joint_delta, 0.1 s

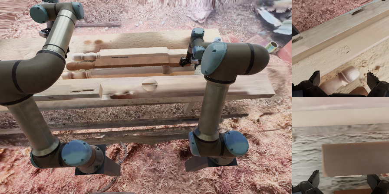R joints 84 -58 97 -124 -91 -2, 610 -302 14, -10 1 -99, 6 100 0, 88. L joints 89 -64 67 -72 -78 28, 578 547 255, -36 22 -91, 52 85 0, 88. Camera -162 43 1017, 48 -1 -88, -5 -100 -2

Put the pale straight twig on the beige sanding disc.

R500505503493500501500 L500500500500500500499
